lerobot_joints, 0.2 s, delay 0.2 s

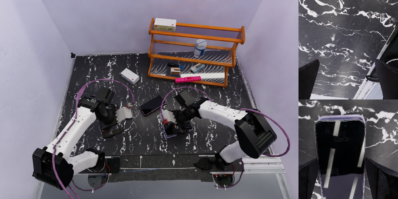R joints 37 85 47 -36 -31 -61, 182 -89 34, -13 55 -82, 98 22 0, 74. L joints -20 64 53 -70 12 54, 160 239 109, 5 -24 -97, -97 -26 1, 91. Camera -173 17 940, 51 3 -86, -1 -100 -4
{"right_j1.pos": 37.2, "right_j2.pos": 85.1, "right_j3.pos": 47.1, "right_j4.pos": -36.2, "right_j5.pos": -31.3, "right_j6.pos": -61.1, "right_grip.pos": 81, "left_j1.pos": -19.9, "left_j2.pos": 64.2, "left_j3.pos": 52.9, "left_j4.pos": -70.5, "left_j5.pos": 11.7, "left_j6.pos": 54.3, "left_grip.pos": 100}

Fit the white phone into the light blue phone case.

{"right_j1.pos": 37.9, "right_j2.pos": 85.9, "right_j3.pos": 48.2, "right_j4.pos": -36.3, "right_j5.pos": -31.6, "right_j6.pos": -60.8, "right_grip.pos": 69, "left_j1.pos": -19.9, "left_j2.pos": 64.2, "left_j3.pos": 52.9, "left_j4.pos": -70.5, "left_j5.pos": 11.7, "left_j6.pos": 54.3, "left_grip.pos": 100}
